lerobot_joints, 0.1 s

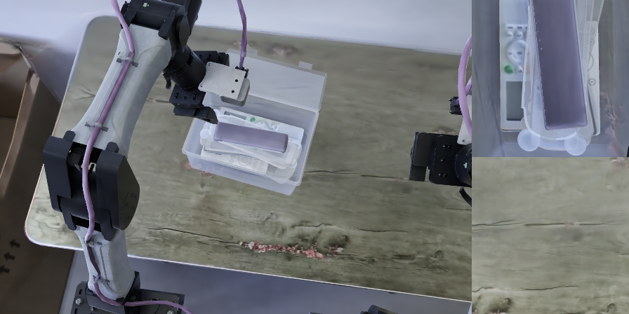R joints -12 74 90 -79 -6 -12, 273 -270 312, 46 0 -89, 2 -100 1, 90. L joints -9 113 109 -82 26 91, 374 99 211, 0 -45 -89, -98 17 -9, 71. Camera -13 15 949, 36 5 -93, 13 -99 0
{"right_j1.pos": -12.1, "right_j2.pos": 73.6, "right_j3.pos": 89.5, "right_j4.pos": -78.7, "right_j5.pos": -5.6, "right_j6.pos": -11.8, "right_grip.pos": 100, "left_j1.pos": -8.8, "left_j2.pos": 113.1, "left_j3.pos": 109.4, "left_j4.pos": -81.9, "left_j5.pos": 26.3, "left_j6.pos": 91.4, "left_grip.pos": 79}

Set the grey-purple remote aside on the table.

{"right_j1.pos": -12.1, "right_j2.pos": 73.6, "right_j3.pos": 89.5, "right_j4.pos": -78.7, "right_j5.pos": -5.6, "right_j6.pos": -11.8, "right_grip.pos": 100, "left_j1.pos": -16.9, "left_j2.pos": 115.9, "left_j3.pos": 104.9, "left_j4.pos": -74.1, "left_j5.pos": 19.4, "left_j6.pos": 78.0, "left_grip.pos": 78}
